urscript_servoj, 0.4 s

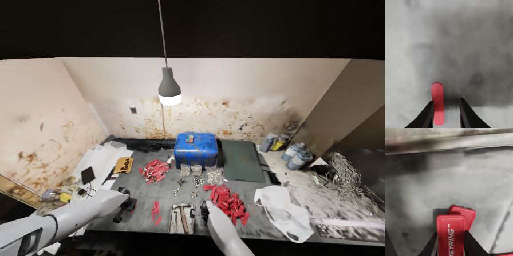R joints 4 -7 30 87 79 -38 78, 379 -29 27, 0 0 -100, 99 -15 0, 24. L joints 43 59 -92 -67 -99 -41 -1, 452 495 14, 0 0 -100, 23 97 0, 25. Torso joints -60. Base. Camera 153 61 940, 81 0 -58, 0 -100 0
servoj([0.0664, -0.1138, 0.5258, 1.5143, 1.3828, -0.6613, 1.3534]) # right
rq_move(188) # right
servoj([0.7566, 1.0374, -1.6102, -1.1780, -1.7322, -0.7189, -0.0156]) # left
rq_move(185) # left
set_torso([-0.060])
set_base([0.000, 0.000, 0.0000])

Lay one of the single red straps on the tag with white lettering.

servoj([0.0830, -0.0847, 0.4904, 1.5026, 1.4110, -0.6304, 1.3495]) # right
rq_move(204) # right
servoj([0.7533, 1.0289, -1.6135, -1.1682, -1.7417, -0.7116, -0.0275]) # left
rq_move(183) # left
set_base([0.000, 0.000, -0.0004])
